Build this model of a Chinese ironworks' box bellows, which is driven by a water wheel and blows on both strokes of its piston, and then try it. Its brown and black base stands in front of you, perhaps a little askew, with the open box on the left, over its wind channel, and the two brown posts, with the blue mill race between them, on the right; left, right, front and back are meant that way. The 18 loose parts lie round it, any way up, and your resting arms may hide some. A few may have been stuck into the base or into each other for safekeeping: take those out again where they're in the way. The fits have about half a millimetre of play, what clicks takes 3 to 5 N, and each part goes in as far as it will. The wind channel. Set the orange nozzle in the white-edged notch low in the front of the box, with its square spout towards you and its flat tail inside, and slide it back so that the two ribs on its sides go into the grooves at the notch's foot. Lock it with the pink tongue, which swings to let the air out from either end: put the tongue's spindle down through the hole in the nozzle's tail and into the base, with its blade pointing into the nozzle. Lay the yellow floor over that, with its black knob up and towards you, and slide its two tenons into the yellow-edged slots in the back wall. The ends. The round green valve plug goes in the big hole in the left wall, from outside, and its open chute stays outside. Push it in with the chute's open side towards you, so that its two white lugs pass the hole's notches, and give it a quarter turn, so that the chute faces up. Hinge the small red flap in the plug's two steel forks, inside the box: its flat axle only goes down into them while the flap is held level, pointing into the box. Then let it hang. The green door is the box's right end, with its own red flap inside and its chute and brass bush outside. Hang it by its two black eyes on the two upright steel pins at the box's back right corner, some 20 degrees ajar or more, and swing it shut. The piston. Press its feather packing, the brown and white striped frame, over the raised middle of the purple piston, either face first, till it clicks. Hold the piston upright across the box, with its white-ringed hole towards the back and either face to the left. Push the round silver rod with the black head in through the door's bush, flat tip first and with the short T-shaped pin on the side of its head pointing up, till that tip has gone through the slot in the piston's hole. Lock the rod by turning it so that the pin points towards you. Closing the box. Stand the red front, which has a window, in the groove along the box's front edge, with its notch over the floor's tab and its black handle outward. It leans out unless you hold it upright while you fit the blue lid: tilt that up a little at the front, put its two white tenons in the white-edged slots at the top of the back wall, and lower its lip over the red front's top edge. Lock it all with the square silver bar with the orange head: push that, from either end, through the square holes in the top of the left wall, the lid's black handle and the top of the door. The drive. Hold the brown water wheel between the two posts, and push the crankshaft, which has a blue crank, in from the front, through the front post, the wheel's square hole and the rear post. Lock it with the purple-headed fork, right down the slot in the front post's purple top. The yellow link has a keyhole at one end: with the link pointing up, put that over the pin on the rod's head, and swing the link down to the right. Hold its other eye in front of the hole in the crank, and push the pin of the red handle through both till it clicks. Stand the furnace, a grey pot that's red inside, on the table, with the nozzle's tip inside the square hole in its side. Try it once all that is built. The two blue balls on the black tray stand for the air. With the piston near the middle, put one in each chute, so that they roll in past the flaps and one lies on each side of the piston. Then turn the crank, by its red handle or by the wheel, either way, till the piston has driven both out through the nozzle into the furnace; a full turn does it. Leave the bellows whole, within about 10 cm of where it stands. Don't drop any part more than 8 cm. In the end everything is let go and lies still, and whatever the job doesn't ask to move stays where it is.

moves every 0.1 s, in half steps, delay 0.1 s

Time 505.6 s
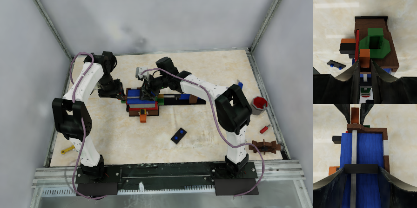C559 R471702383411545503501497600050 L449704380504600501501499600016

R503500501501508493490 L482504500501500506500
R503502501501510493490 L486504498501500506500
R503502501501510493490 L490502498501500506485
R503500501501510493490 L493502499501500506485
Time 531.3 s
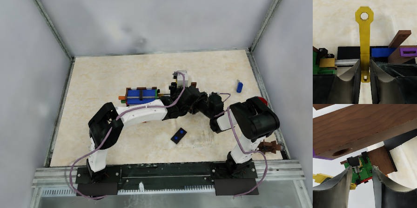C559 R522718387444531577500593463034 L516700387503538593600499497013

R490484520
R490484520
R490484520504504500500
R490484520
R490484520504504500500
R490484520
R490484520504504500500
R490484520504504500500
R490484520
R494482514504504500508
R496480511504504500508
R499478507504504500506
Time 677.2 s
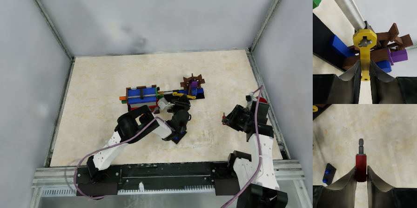C559 R565718355471569566582553480016 L525719392498502600538407503013

R398494601538462524490 L503496501505494482490
R413486609545470518490 L504496503504494485490
R429480615545484509490 L503498501505494487490
R440476618545494505490 L503498501505494488490
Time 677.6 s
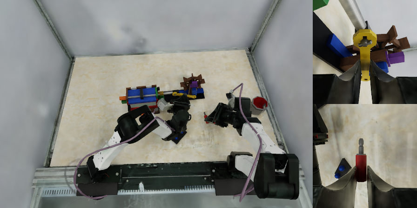C559 R549726362450564558576565495017 L525719392497502600533406503013

R460470604540502500490 L503500501505494491490
R480466596538508497490 L503500501505494491490
R497456589538510495490 L503500501503496492490
R501454584538510495490 L500500500502498495490
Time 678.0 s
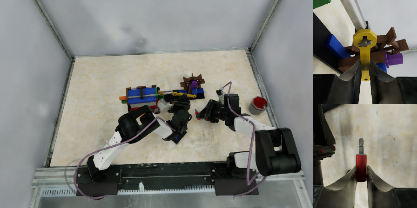C559 R542729368446561558574567498017 L525718393495501600530405502013

R503458574535508494490
R505460564532508493490
R505462560530508492490
R506460557530506492490
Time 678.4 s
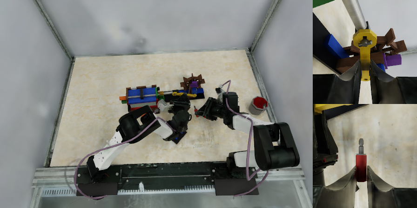C559 R541728371446560560574567499017 L525718393495500600529404502013

R508460556530506492490
R508462554530506492490
R509462551530506492490
R509462551530506492490
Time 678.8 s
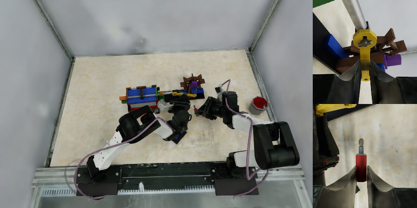C559 R541728372446559560574567499017 L525718393495500600529404502013

R509462549528506493490
R507464546526506494490
R504470536522504496490
R502480523516502497490
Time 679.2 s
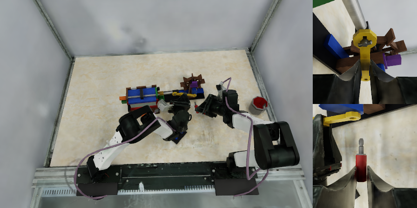C559 R542725376450556566575566502017 L525718393495500600529404502013

R502488513511500499490
R501492506506498499490
R498496501
hold
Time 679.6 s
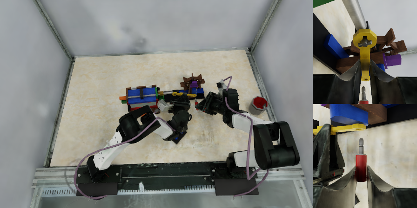C559 R542724379450553569576565505017 L525718393495500600529404502013

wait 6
R497500499 L500504500
R498500501501500502490 L500504500499500503490
R497500504 L498504501
R495500507503500501490 L498506501500500504490
R495500509505500502490 L498504501
R495500512 L498504501
